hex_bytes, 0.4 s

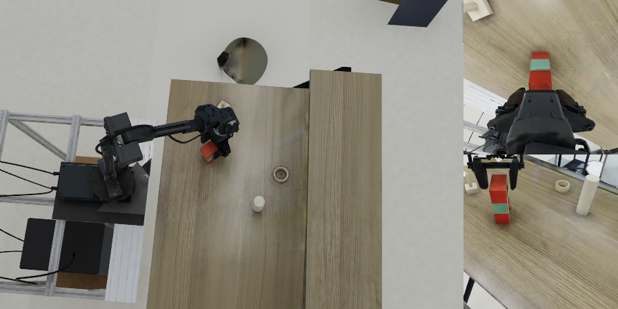R -51 1237 330, -27 94 -21, 62 0 -79, 44. Camera 1323, 0 97 24, 100 0 0

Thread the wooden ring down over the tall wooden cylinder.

7A48665997968F18F5000
